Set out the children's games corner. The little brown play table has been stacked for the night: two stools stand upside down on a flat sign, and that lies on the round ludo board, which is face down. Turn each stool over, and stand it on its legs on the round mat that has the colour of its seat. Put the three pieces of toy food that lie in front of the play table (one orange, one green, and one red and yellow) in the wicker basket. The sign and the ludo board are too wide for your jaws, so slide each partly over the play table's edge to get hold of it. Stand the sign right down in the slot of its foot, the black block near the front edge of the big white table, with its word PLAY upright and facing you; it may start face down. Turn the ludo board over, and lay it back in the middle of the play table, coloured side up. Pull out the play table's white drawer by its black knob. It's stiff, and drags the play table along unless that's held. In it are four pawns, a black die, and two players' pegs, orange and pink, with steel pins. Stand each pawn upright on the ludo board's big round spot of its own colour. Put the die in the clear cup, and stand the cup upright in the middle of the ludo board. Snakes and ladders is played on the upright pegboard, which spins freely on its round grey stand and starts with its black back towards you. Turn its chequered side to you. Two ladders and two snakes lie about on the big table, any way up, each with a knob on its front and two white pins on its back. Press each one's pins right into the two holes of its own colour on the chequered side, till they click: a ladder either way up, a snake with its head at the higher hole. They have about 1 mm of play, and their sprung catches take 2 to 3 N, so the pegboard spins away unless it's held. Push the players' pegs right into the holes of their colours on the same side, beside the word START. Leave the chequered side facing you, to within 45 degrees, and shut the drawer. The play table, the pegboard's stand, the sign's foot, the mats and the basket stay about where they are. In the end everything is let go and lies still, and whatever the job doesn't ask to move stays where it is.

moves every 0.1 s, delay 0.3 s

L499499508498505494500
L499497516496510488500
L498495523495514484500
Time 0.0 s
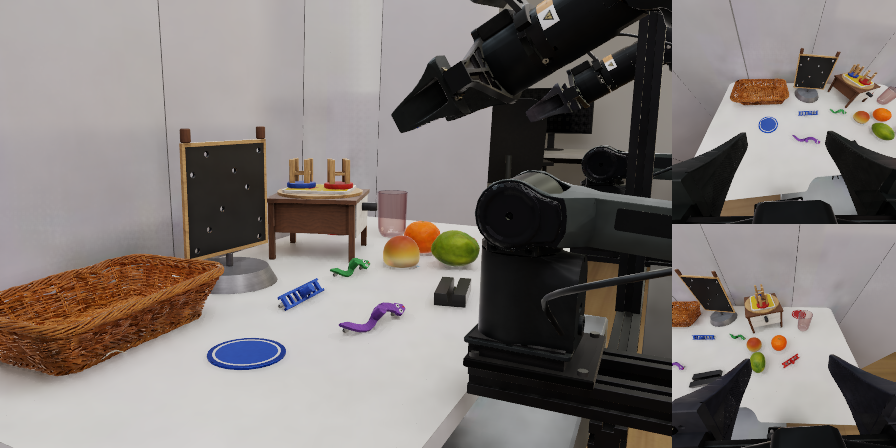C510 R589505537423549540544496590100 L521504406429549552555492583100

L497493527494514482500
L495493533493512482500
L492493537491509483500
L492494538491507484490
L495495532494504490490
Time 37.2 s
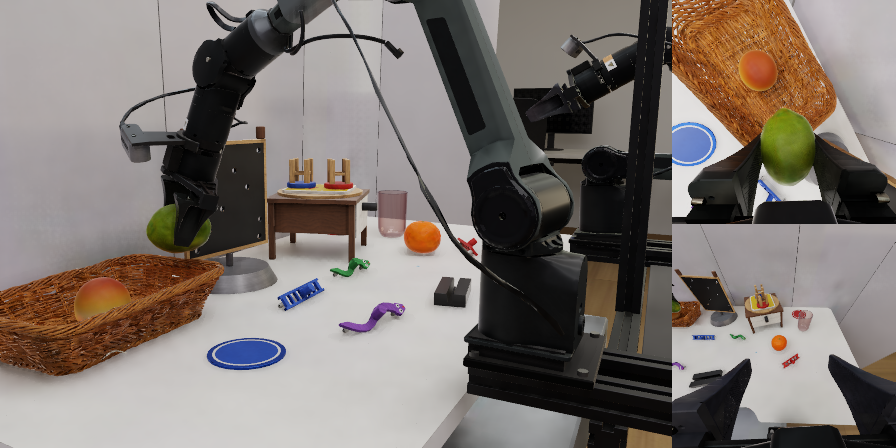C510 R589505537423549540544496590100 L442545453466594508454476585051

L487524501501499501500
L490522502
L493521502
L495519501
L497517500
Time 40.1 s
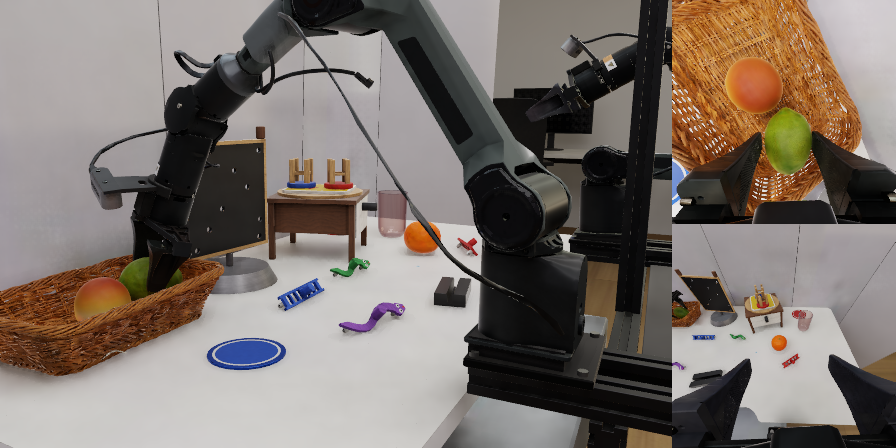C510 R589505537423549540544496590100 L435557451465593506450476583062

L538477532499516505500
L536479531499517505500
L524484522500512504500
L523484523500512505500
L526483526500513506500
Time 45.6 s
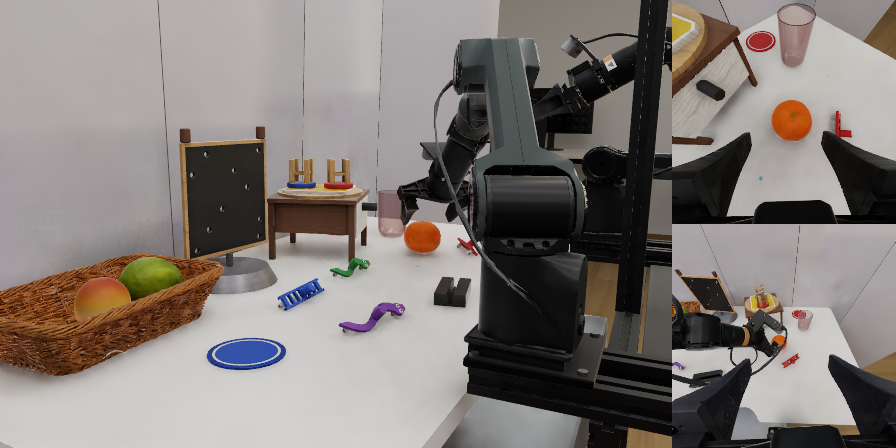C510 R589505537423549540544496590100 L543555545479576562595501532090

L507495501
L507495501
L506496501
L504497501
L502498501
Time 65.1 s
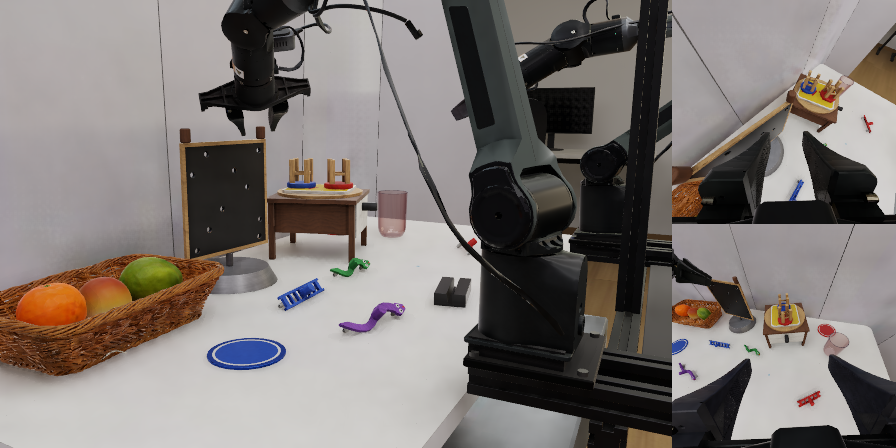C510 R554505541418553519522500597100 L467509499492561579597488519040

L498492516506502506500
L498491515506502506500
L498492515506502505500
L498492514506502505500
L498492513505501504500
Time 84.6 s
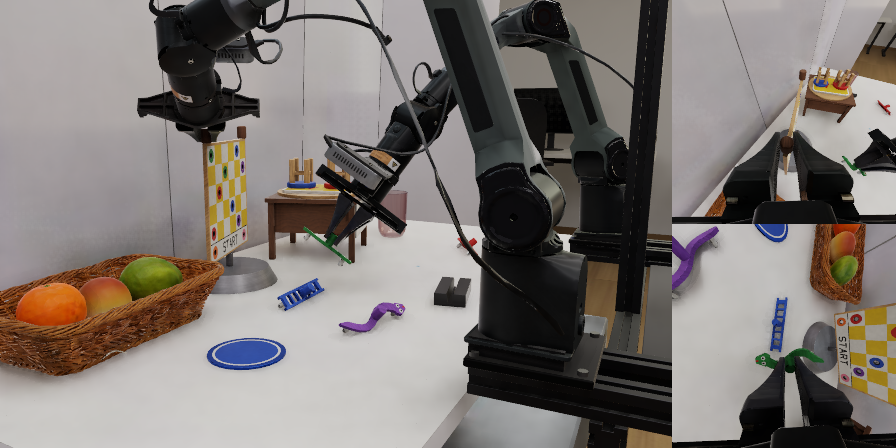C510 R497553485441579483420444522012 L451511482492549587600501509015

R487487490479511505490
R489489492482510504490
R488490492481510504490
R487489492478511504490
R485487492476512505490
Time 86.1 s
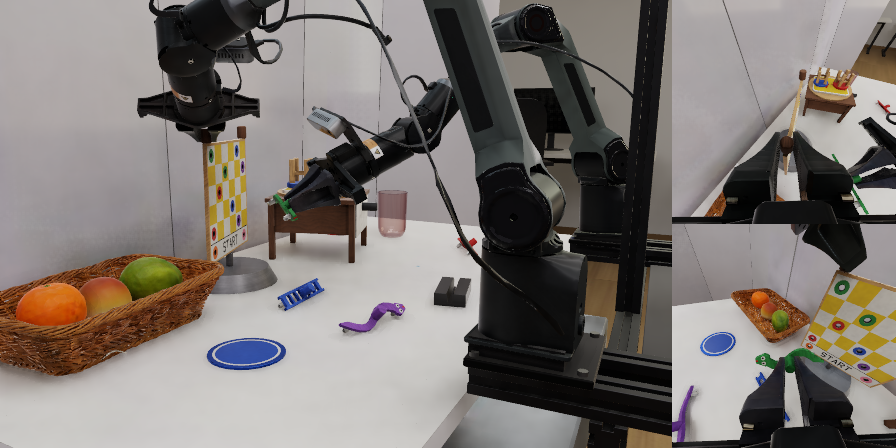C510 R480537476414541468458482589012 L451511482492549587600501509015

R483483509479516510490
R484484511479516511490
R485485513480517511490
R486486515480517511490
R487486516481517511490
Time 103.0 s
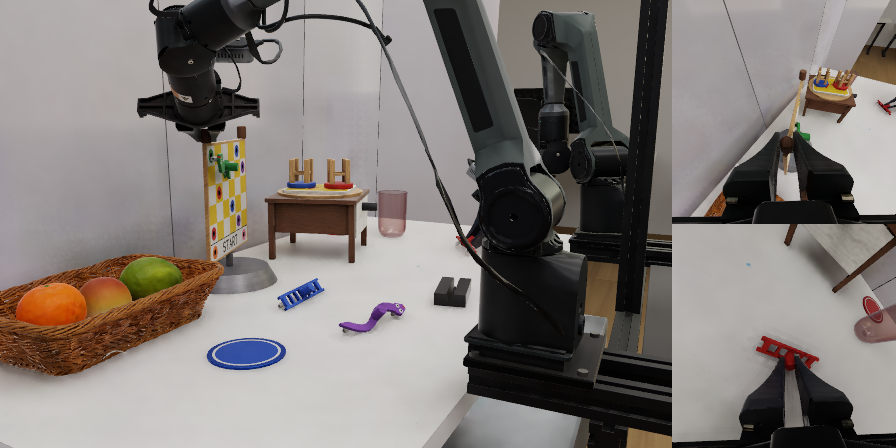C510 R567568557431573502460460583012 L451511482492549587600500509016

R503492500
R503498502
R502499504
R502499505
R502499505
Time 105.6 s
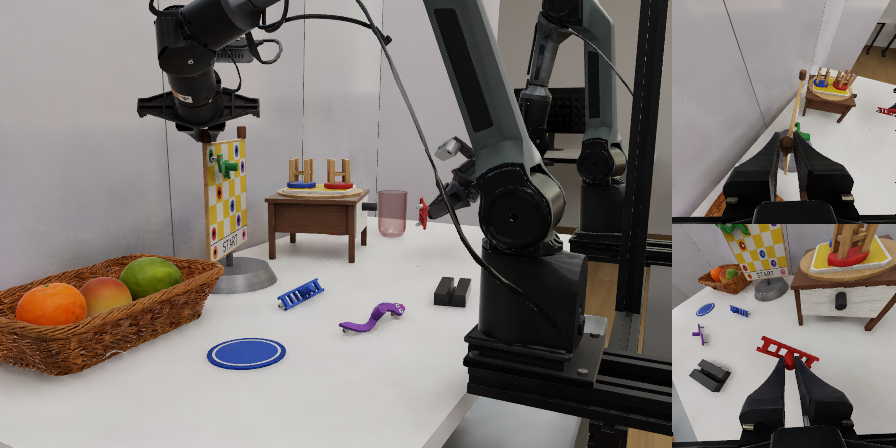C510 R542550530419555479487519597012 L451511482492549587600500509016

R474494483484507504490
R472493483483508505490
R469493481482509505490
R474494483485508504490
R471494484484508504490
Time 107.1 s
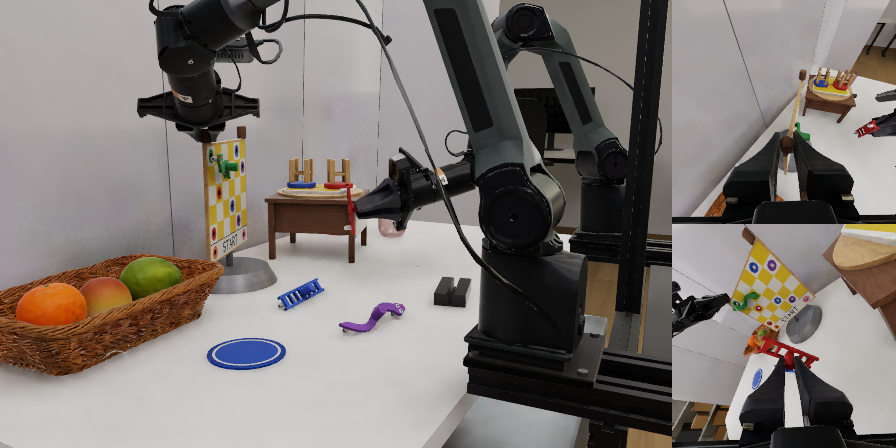C510 R506544504406525478505577564012 L451511482492549587600500509016

R469497483485508504490
R468498483484508504490
R466501483484508503490
R468502483485507503490
R467503483485507502490
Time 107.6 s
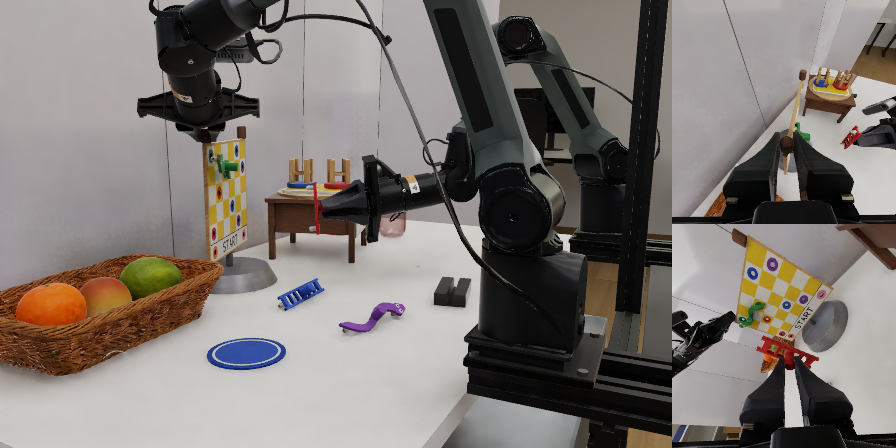C510 R492542496403515482505589545012 L451511482492549587600500509016

R466503482484507502490
R468503483485507502490
R470503485487506502490
R474504488490505501490
R477504491491504500490
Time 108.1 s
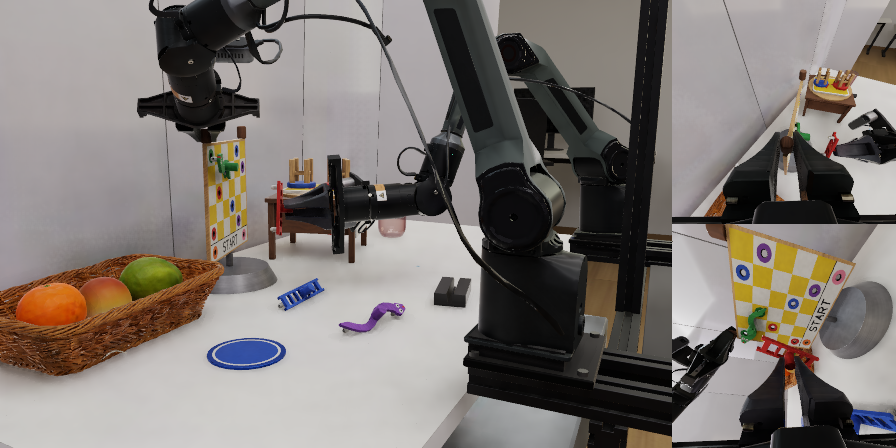C510 R478541490401507489504597526012 L451511482492549587600500509016

R482505493493504500490
R485505496495503500490
R488505497497502500490
R490505498
R491504499
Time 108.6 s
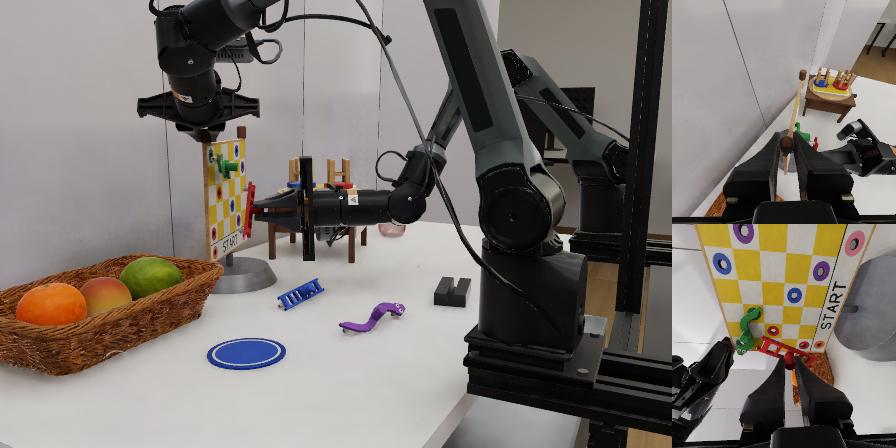C510 R466541484400502495502600510012 L451511482492549587600500509016

R491505500499501499490
R491504501
R491505502499502500490
R494505503
R497505504
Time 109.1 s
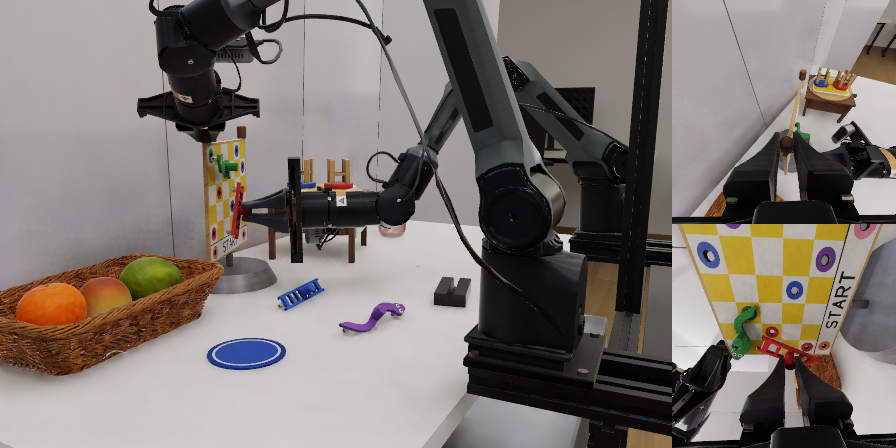C510 R463541483400502495501600507012 L451511482492549587600500509016

R499505503
R499505503
R499504503
R499505503
R500504503
R500502502
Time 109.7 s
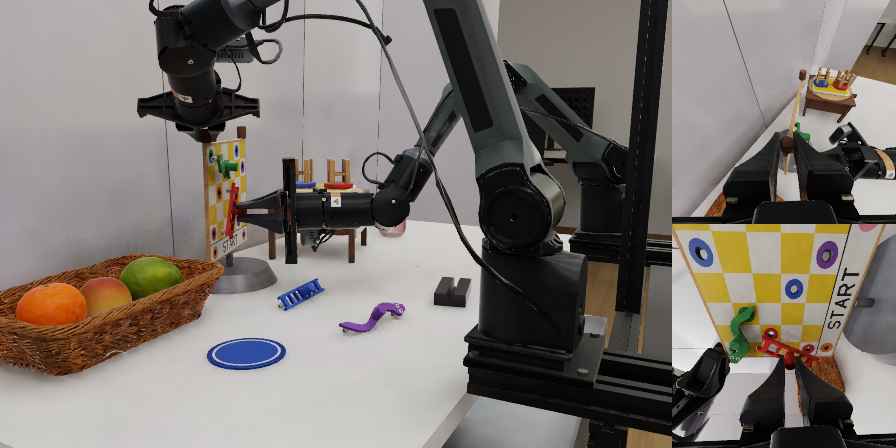C510 R461541483400501496501600505012 L451511482492549587600500509016

hold
hold
hold
hold
R498500500
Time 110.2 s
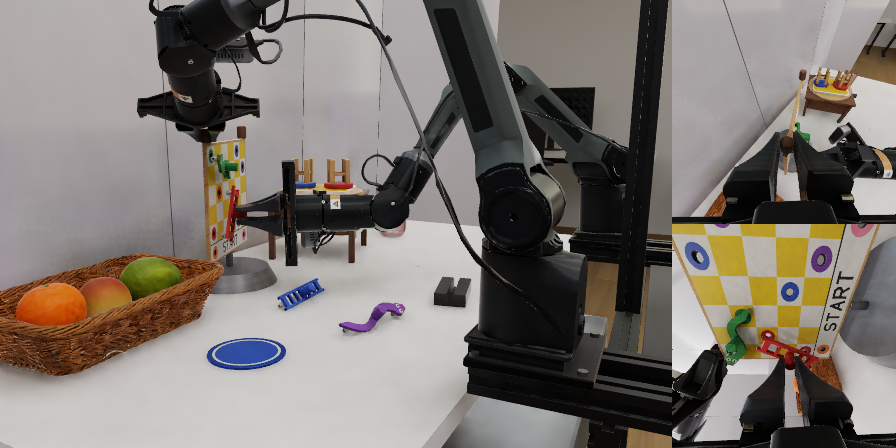C510 R460542483400502497502600506012 L451511482492549587600500509016

R496499500
R495499500
R495499500
R497500500
hold
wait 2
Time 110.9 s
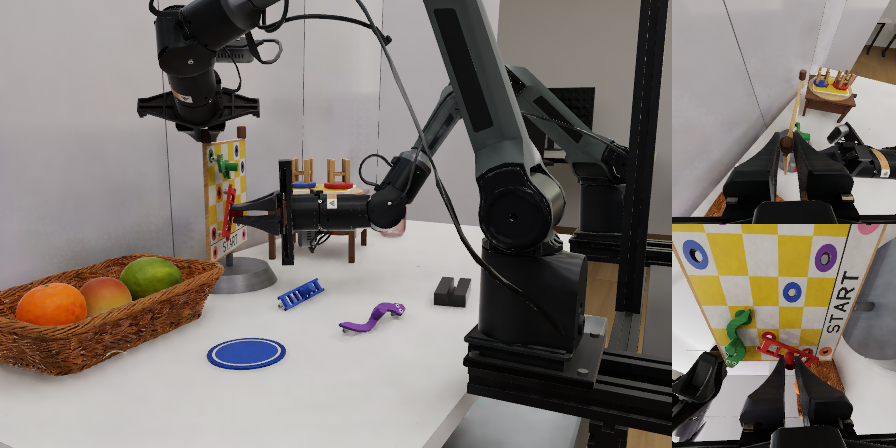C510 R459542484400501497501600506012 L451511482492549587600500509016

R498501499
R497501499500499501490
R497500500
R497500500
R497498499
R497498497
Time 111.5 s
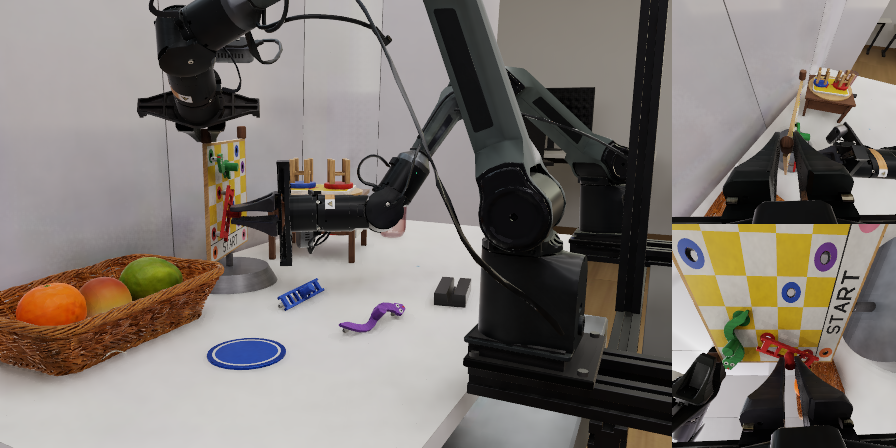C510 R458542484400501497501600506012 L451511482492549587600500509016

R497498498
R496498498
R497497498 L502500500
R497497498 L502500500
R498497498 L503500500
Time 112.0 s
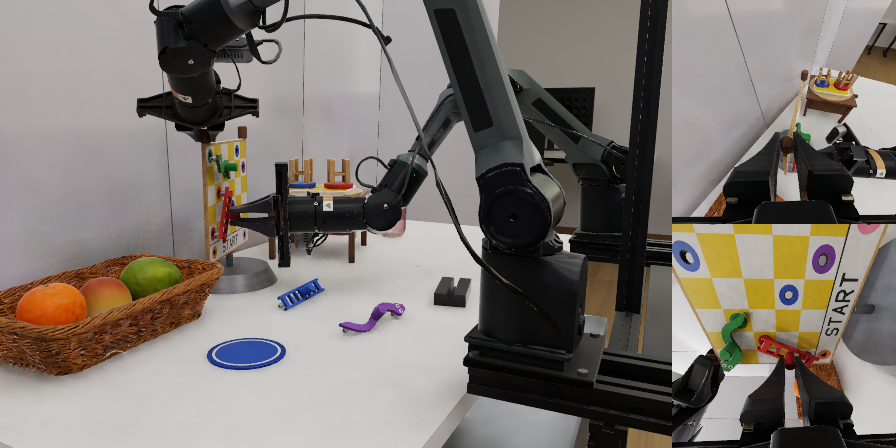C510 R458543484400501498501600506012 L450511482491549587600500510016

R498497498 L503500500
R498497498 L503500500
R498497497 L502500500
R498497497 L502500500
R498497497 L502500500
R498497497 L502500500
R498497498 L502500500
R498497498 L502500500
R498497497 L502500500
R498497497 L502500500
R502497497 L502500500
R505498496 L502500500
R505498497 L502500500
R507497497
R509496497
R509494497
R506491496 L498500500
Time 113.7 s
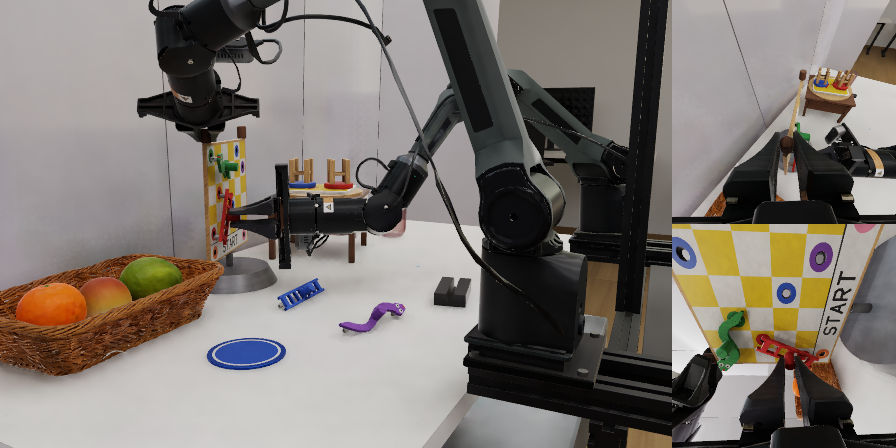C510 R458544484400502497502600506012 L451511482493549587600500508016

R504490496 L498500500
R502490496 L497500500
R500490497 L498500500
R498490497
R497490498
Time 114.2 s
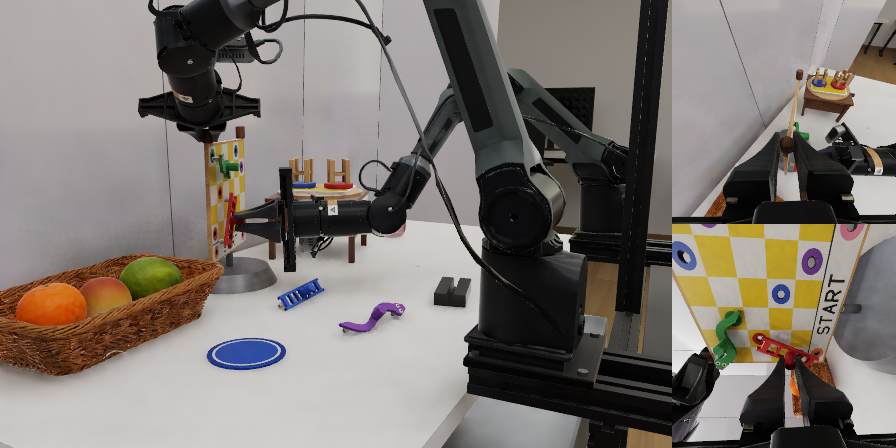C510 R460545484400503497503600507012 L451511482493549587600500507016

R498491498
R499494498
R500496498
R500496498
R500496498
R501497498
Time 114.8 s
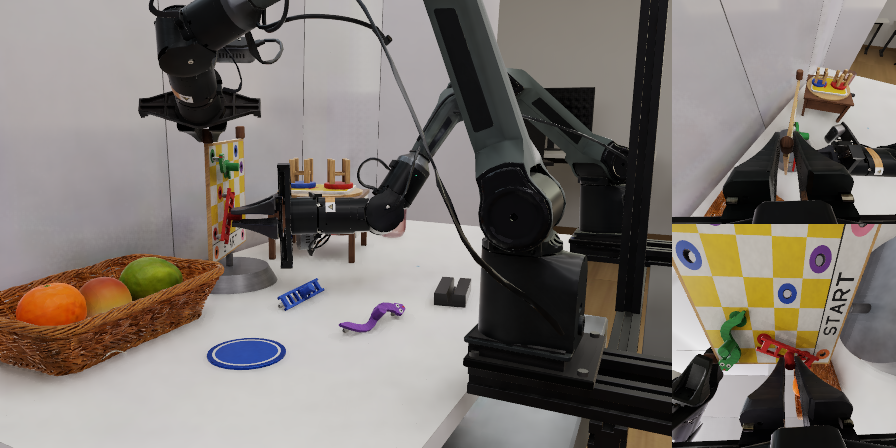C510 R459543484400501497501600506012 L451511482493549587600500508016

R501497498
R501497499
R501497499
R500497499
R500498500
R501498500
hold
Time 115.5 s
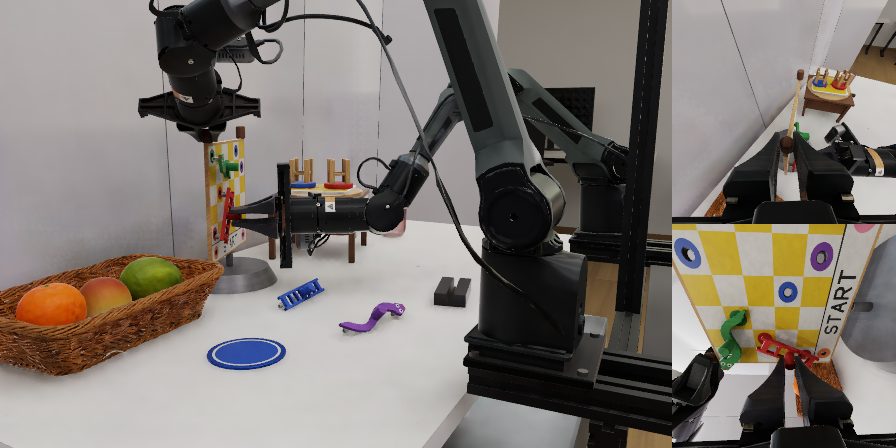C510 R458543484400501497501600506012 L451511482493549587600500508016

hold
hold
hold
R500500500
R500499500
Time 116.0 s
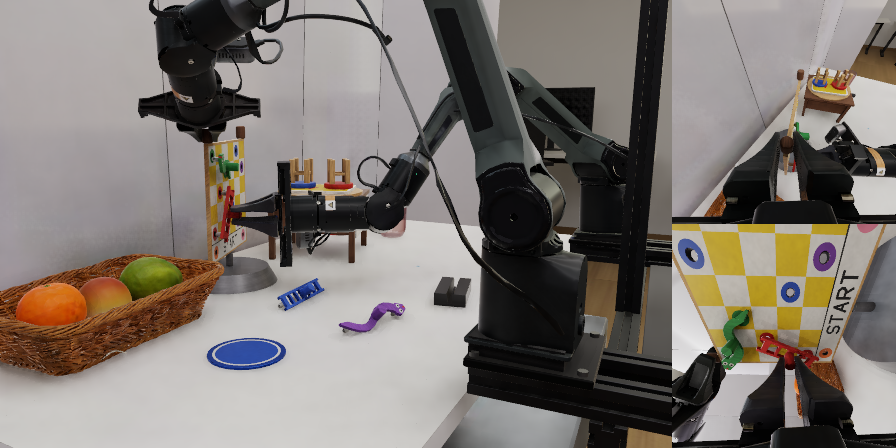C510 R459542484400501497501600506012 L451511482493549587600500508016

R499498500
R499498500499500500490
R498498500
R497499500
R496499500
R496499500
R496500500
R497501500
R497501501
R498501501
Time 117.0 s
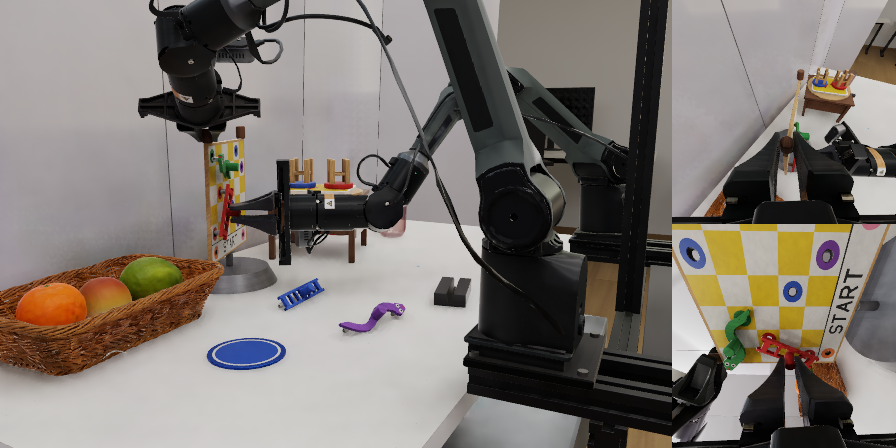C510 R458541483400501496500600505012 L451511482493549587600500508016

R498500501
R498500501
R498500501
hold
hold
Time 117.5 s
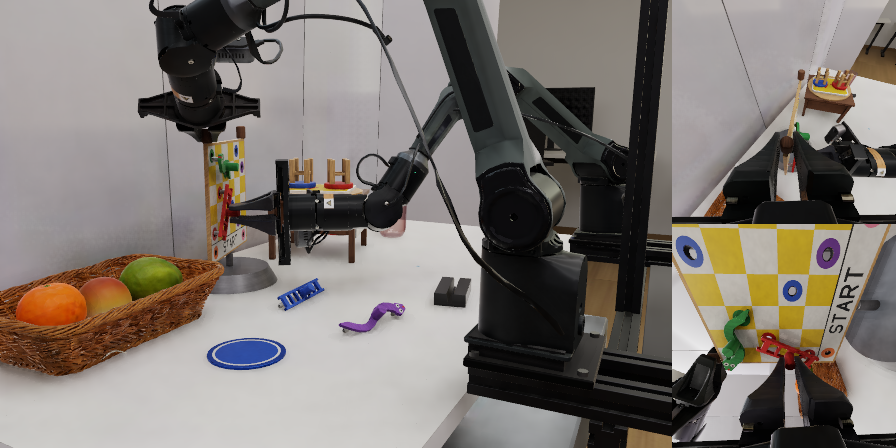C510 R458541483400501496501600505012 L451511482492549587600500508016

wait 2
R503500500
R507501500
R507501500
R509501499
R510499497
R510498497
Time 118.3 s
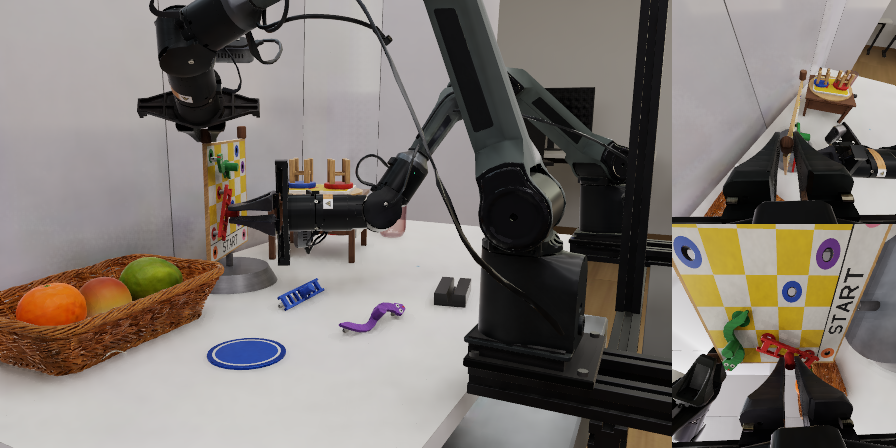C510 R458542484400501497501600505012 L451511482492549587600500509016

R508498497
R505499497
R502499498
R500498498
R499499499
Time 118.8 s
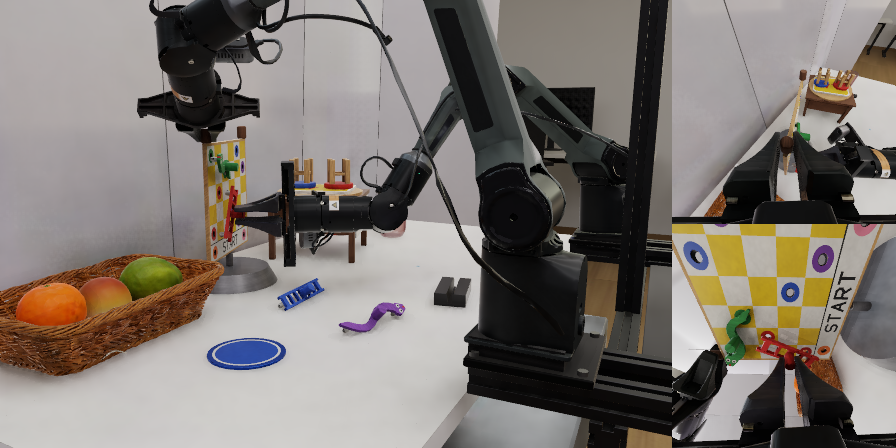C510 R460542484400501497500600506012 L451511482492549587600500509016

R497499499
R499501499
R500504499
R501506500
R501506500
R501506500
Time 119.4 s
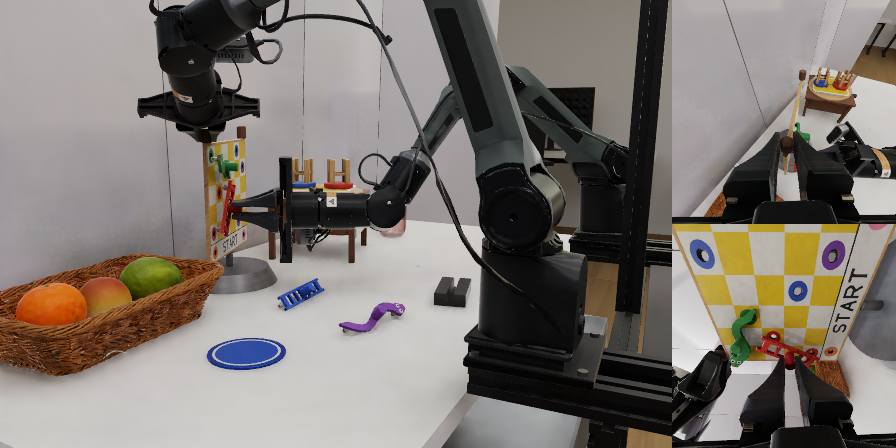C510 R459540483400499497499600505012 L451511482492549587600500509016

R501506500
R501505500
R501504500
R501504500
R501503501
R501503501
R501503500
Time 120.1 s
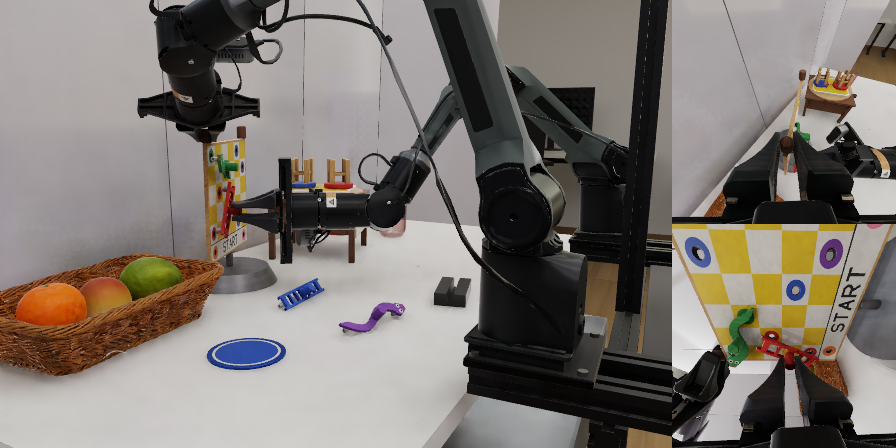C510 R459541483400500496500600505012 L451511482492549587600500509016

R501502500
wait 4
R501501500
R502501500
R501501501
R499500501
R498498500
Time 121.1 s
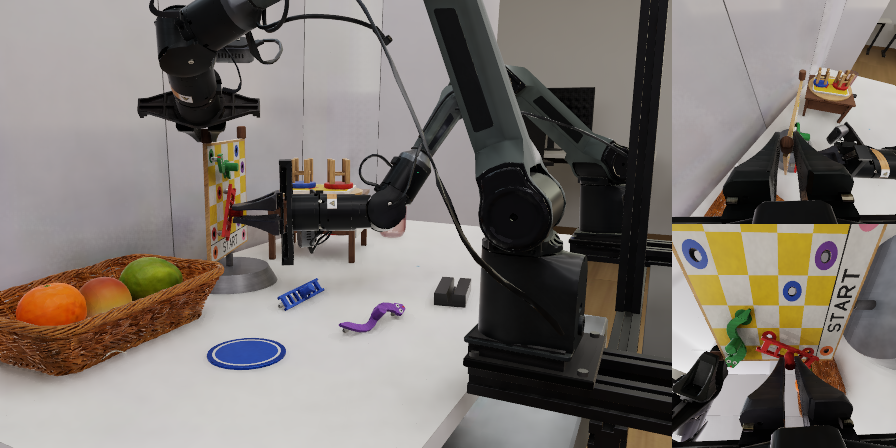C510 R459542483400501496501600505012 L451511482492549587600500509016

R498498501
R498496501
R498495501
R498495501
R498495500
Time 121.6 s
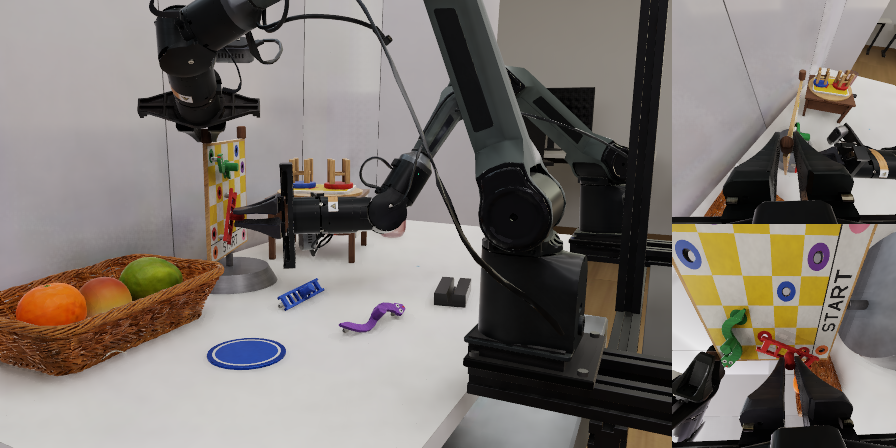C510 R460543483400502496502600505012 L451511482492549587600500509016

R498495500
R499496500
R500498500
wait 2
R499498500
R497497500
R497497500
R496498500
R497501500
R497502500
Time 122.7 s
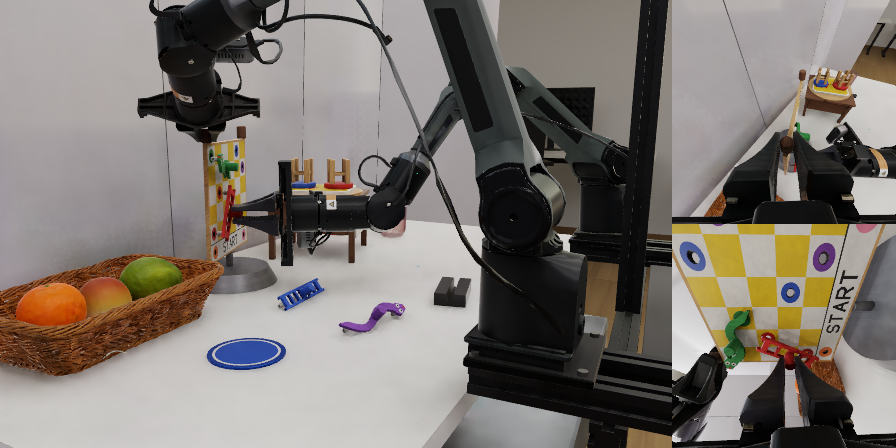C510 R459542484400500497500600505012 L451511482492549587600500509016

R497503499
R496504500
R496504500
R497503499
R498503499
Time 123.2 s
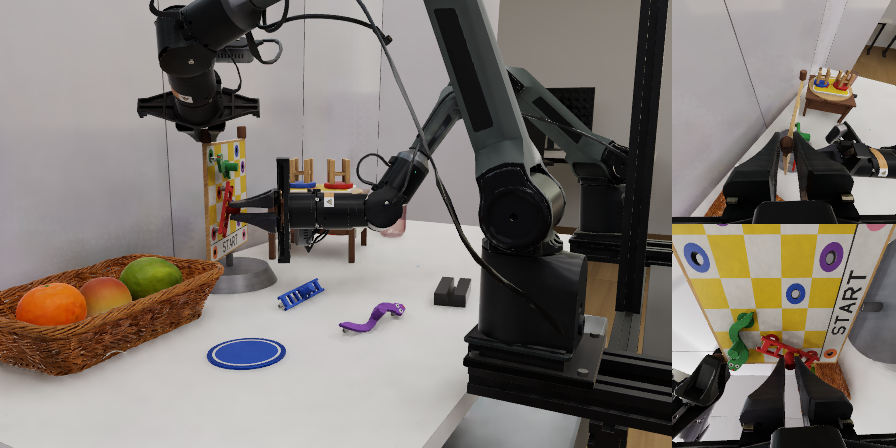C510 R458540484400499497499600504012 L450511482492549587600500509016

R498503499 L502500501
R498503499 L502500501
R498503499 L502500500
R499502499 L503500500
R499502499 L503500501
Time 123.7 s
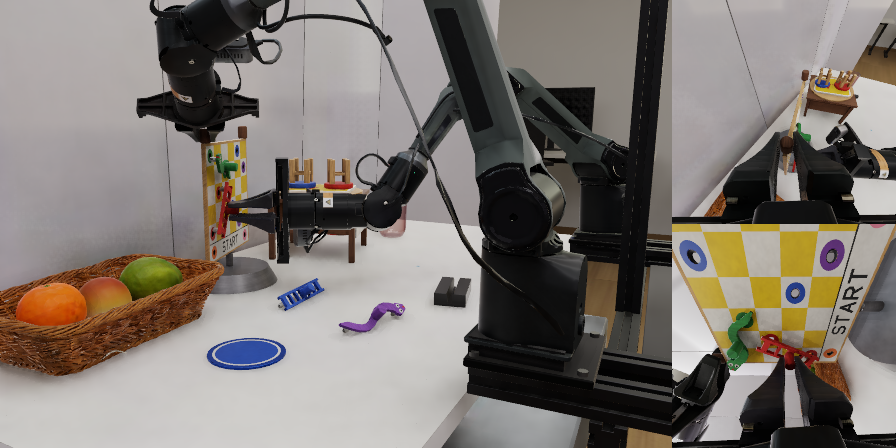C510 R458541484400500497500600504012 L450511482491549587599500510016

R500502499 L503500501
R500502499 L503500500
R500502499 L503500500
R500502499 L503500501
R500502500 L504500501
R499502500 L504500501
R500502499 L503500501
L503500500
L503500500
R503502499 L503500501
R507502499 L504500501
R506502499 L504500501
R508502500 L503500500
R510499499
R510497499 L498500500
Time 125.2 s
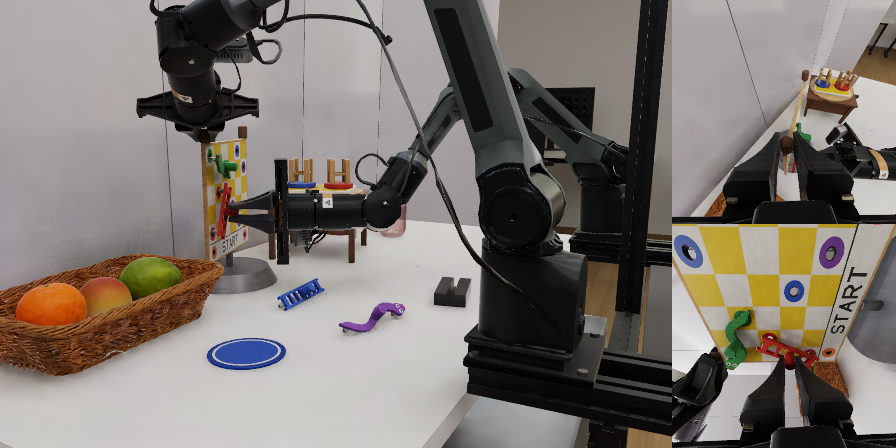C510 R458542483400501496501600505012 L450511482492549587600500509016

R508494499 L498500500
R505490498
R502489498499500503490
R501489498499500503490
R499489498499500503490
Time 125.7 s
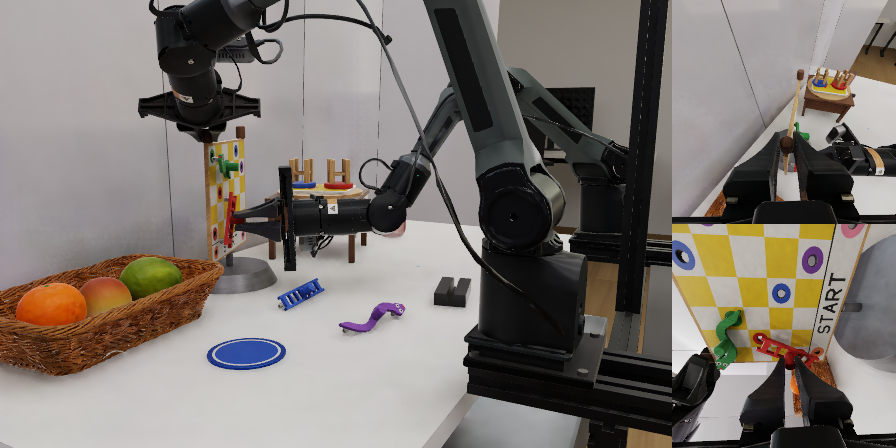C510 R460545484400504496503600506012 L451511482493549587600500508016

R497489499
R498491499
R500495500
R502497500
R502498500
R502498499
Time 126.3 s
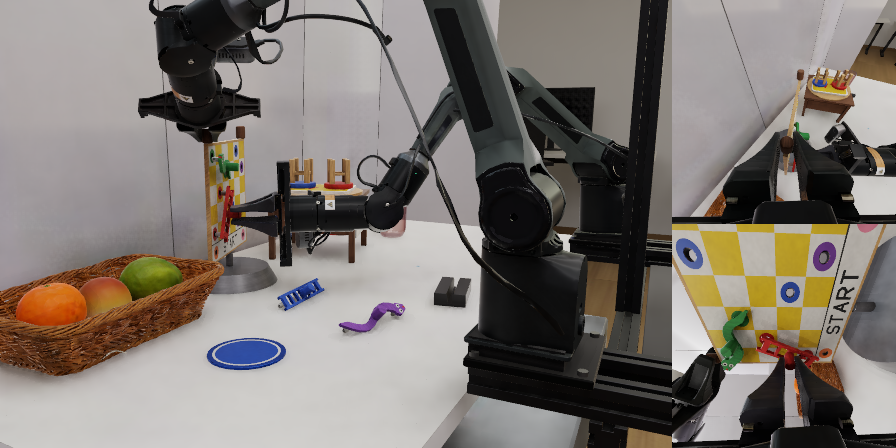C510 R458542484400501496501600506012 L451511482493549587600500508016

R502498499
R502498499
R502498499
R502498500
R502497499
R501497499
R500496499
R500496499
R500497500
hold
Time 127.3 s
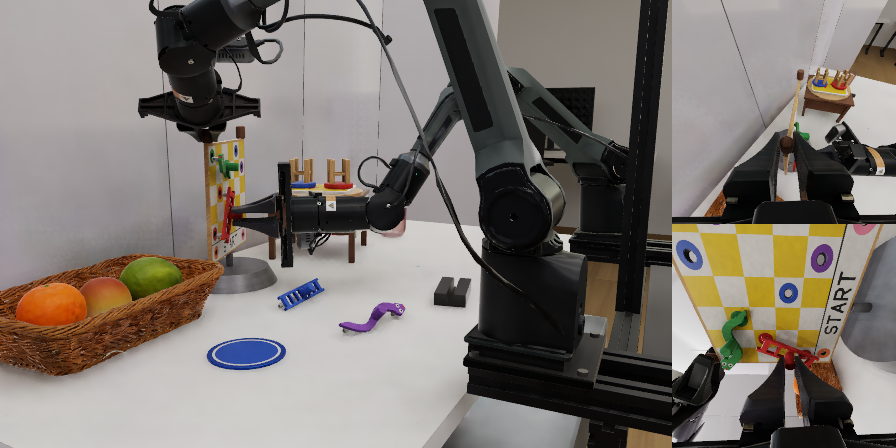C510 R459543484400501496501600506012 L451511482493549587600500508015

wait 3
R499501501
R498501501
R497501501
R496501501
R495501501
R495502501
R496504501
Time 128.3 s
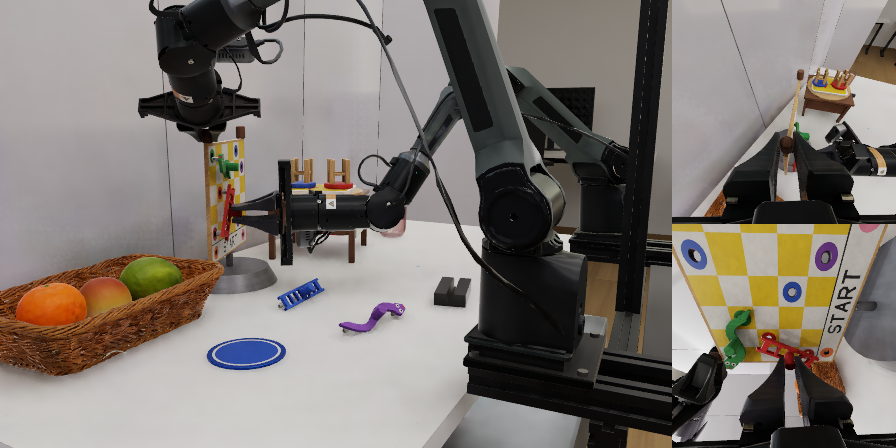C510 R459541484400500496500600505012 L451511482493549587600500508015

R497505502
R497505502
R497505502
R498504502
R498505502
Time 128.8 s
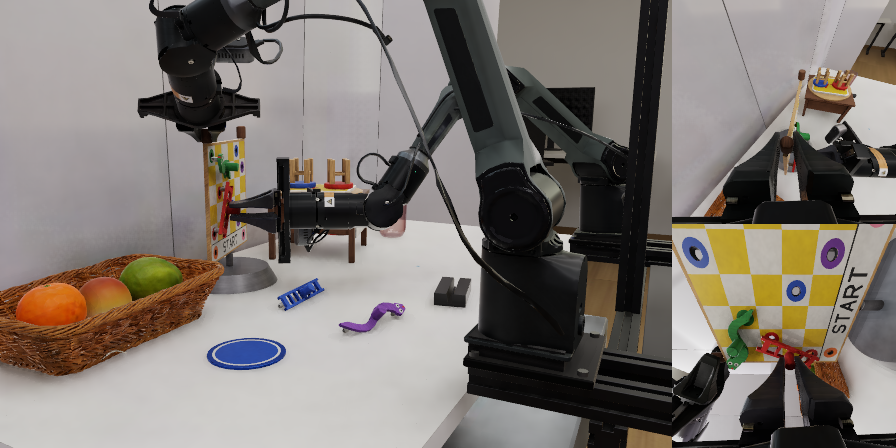C510 R458541483400500496500600505012 L451511482492549587600500509015

R499504501
R499504500
R500504500 L502500500
R500503500 L502500500
R500503500 L502500500
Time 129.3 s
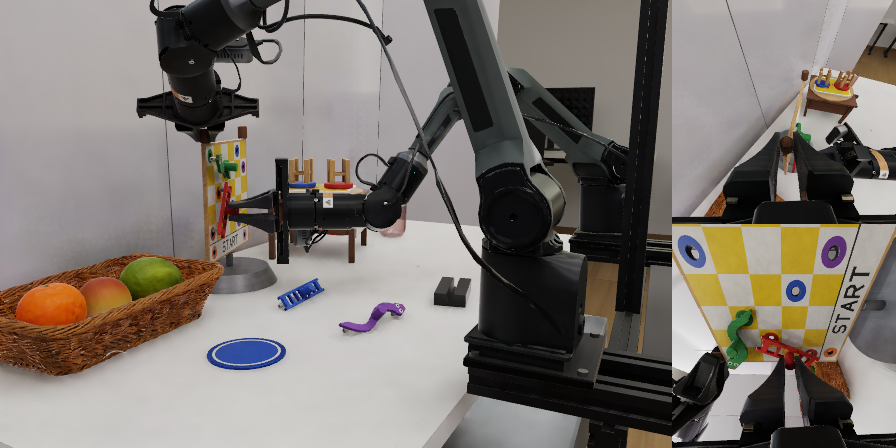C510 R458541483400500496499600505012 L450511482491549587600500510015

L503500501
L502500501
R501498501
R501498500
R501498500
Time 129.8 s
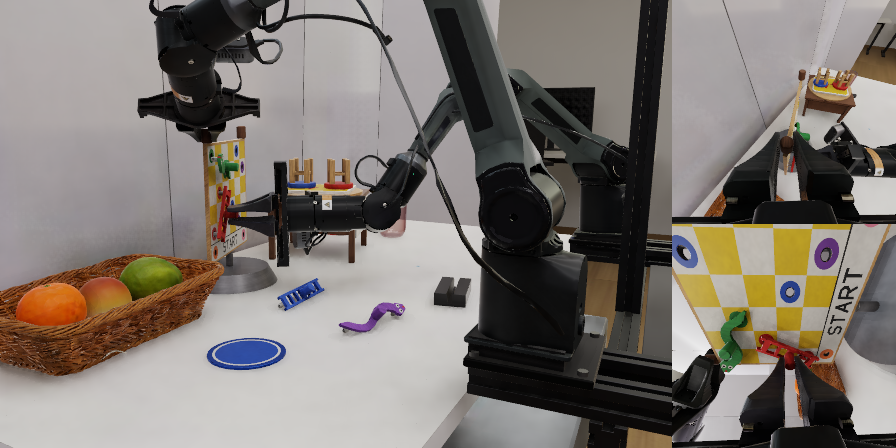C510 R457542484400501496501600505012 L451511482492549587600500509015

R501498501
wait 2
R498498501
R495498501
R492498501
R490498501
R492498501
R495498500
R497498500
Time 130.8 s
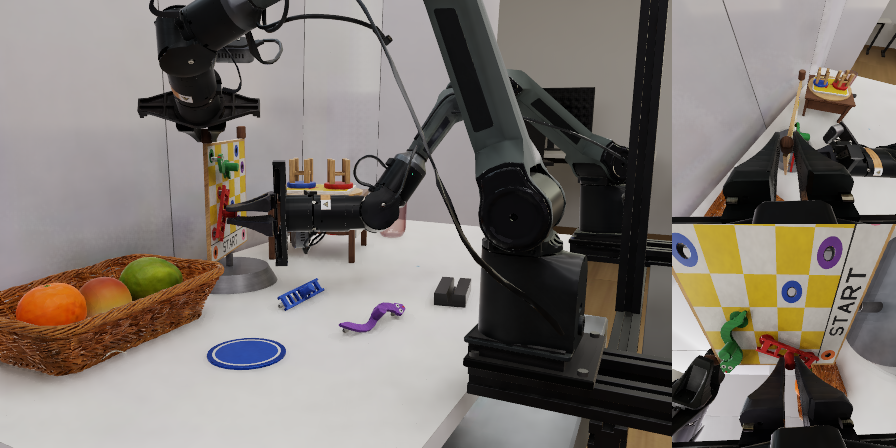C510 R456542484400501496501600506012 L451511482492549587600500509015

R498498500
hold
hold
hold
hold
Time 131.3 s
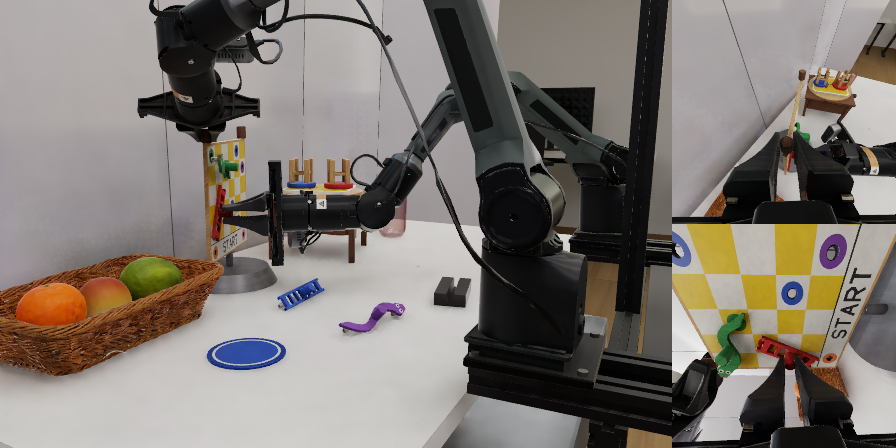C510 R455542484400501496501600505012 L451511482492549587600500509015

hold
R500499500499500500515 L500500500500500500525
R500499500499500500515 L501500500500500500525
R500499499499500500511 L500500500500500500519
L500495501
R502502497 L499493501
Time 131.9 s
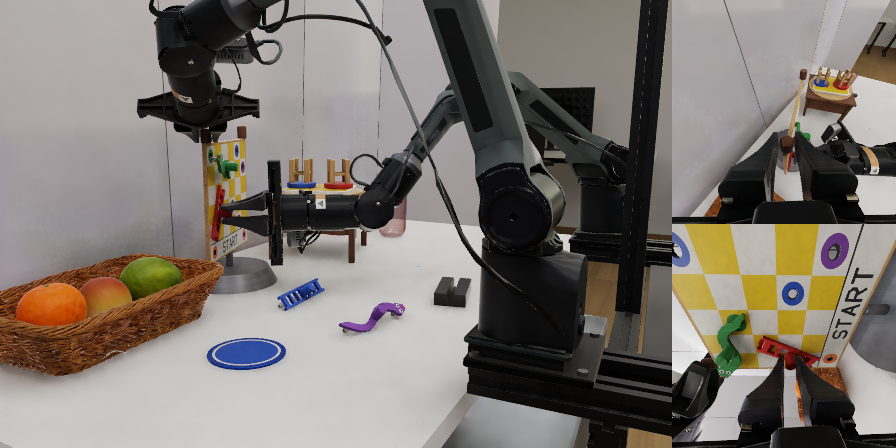C510 R455542484400501496501600505019 L451512482492550586600500509028

R502502497 L500494501
R501501497 L500494501
R501501497 L500494501
R501501498 L499495501
R513502499501500499500 L500496501
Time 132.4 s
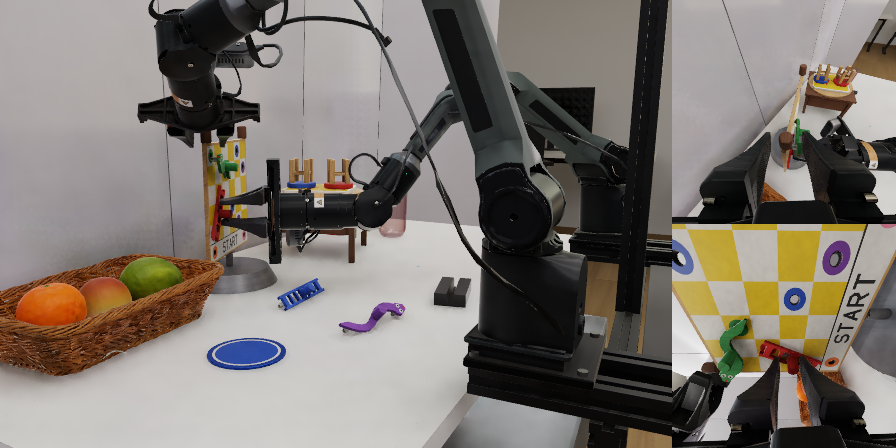C510 R454541485400500497500600505025 L451513481493551586600500508039

R525503500 L500496500
R528500504505502497500 L501488491
R525493509507502497500 L502480481
R516490517513503494500 L506481477498498499500
R509490523517504492500 L508488475496495497500
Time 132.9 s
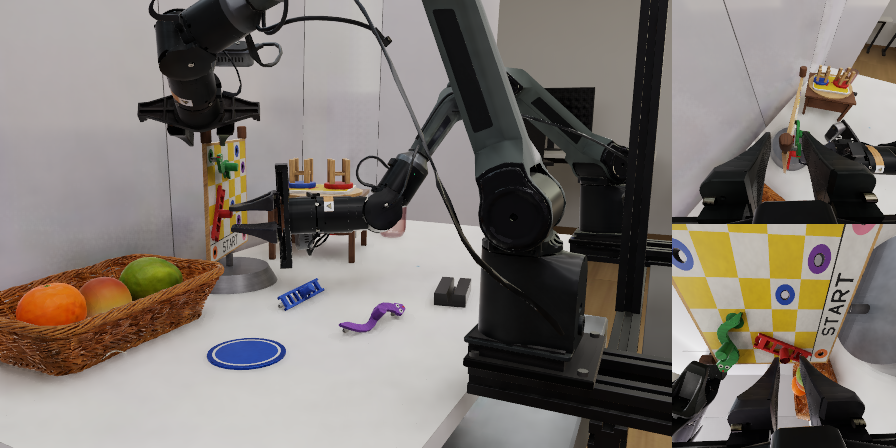C510 R459544484400504496504600506025 L451513481492550586600500509039

R504492527520503489500 L512504481492491494500
R503495531521503486500 L515515485489488492500
R503496532521501485500 L517525490487484491500
R504496532522500485500 L520531494486482491500
R505496531521498485500 L521534496485481491493
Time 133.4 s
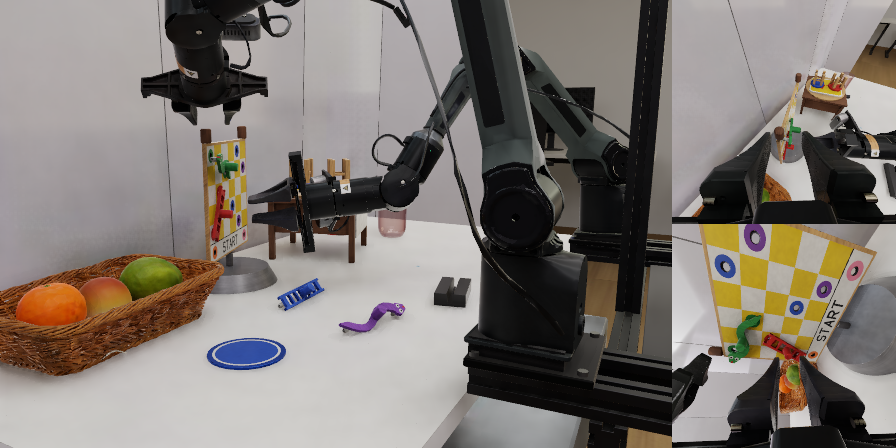C510 R465541489401515499514596525025 L455506475490552585599498513039

R505495530521496485500 L521535497485480491493
R505493530521494485515 L519535496485480491500
R505492529520492486515 L519535496486480491500
R504489528519489487508 L519536496486480492500
R502486526518488488500 L520537496486480492500
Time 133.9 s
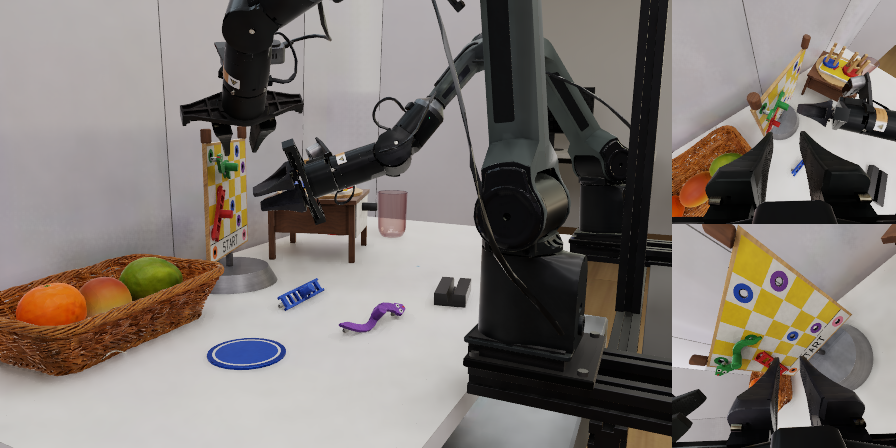C510 R467538500406534502530580552028 L465517473480570569592490537033

R501482524518486491500 L519538496487481492500
R500480522517484492500 L519539497487481493500
R500485515511488495500 L511530498490486495500
R499485514511488496500 L511532498490487495500
R499483514512486497500 L514536498489487494500
